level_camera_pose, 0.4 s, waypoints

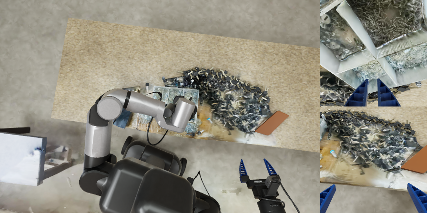R 428 861 -192, -3 57 82, 100 2 2, 102. L 132 946 96, 19 94 28, -84 0 54, 12. Camera 1034, 0 100 8, 100 0 0
R607715202497557582600502502102 L533736274519594528416500554012

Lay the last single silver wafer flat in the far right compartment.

L507736248522594526424500564012
